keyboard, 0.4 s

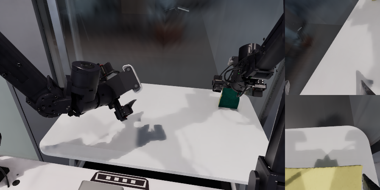R 341 418 653, 16 73 67, 98 -1 -22, 87. L -45 334 535, 54 29 79, 44 70 -56, 87. Camera 492, 0 56 83, 100 -1 0

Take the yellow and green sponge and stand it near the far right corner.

R> a5 r21 s20
